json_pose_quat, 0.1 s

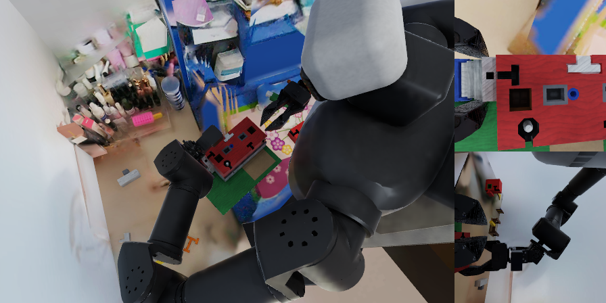R 200 -70 217, 25 97 0, 97 -25 0, 15. L 327 96 33, -7 -25 -97, -95 30 -1, 59. Camera 111 304 1000, 17 -30 -94, -86 -51 0
{"right": {"position": [0.200, -0.070, 0.217], "rotation": [0.433, -0.558, -0.432, -0.561], "gripper": 0.015}, "left": {"position": [0.327, 0.096, 0.033], "rotation": [0.104, 0.587, -0.798, 0.081], "gripper": 0.059}}

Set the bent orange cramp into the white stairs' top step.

{"right": {"rotation": [0.432, -0.559, -0.432, -0.561]}, "left": {"position": [0.327, 0.098, 0.037], "rotation": [0.106, 0.588, -0.798, 0.079], "gripper": 0.060}}
